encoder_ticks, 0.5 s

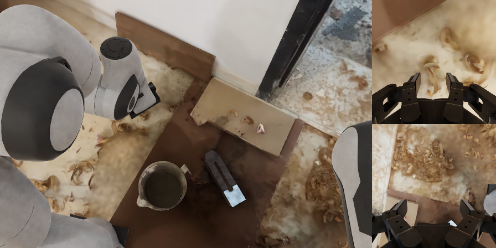R joints -8 -42 -12 -161 -9 119 33, 295 -339 260, 0 0 -100, -100 0 0, 85. L joints 1 13 -3 -153 1 166 85, 411 220 23, 0 -1 -100, -74 67 0, 42. Camera 59 -19 946, 34 8 -94, 24 -97 0
1961,1567,1909,217,1944,3401,2418,85,2065,2194,2019,305,2056,3936,3018,42

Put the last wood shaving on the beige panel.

1961,1567,1909,217,1944,3401,2418,85,2056,2207,2026,319,2065,3934,3007,38
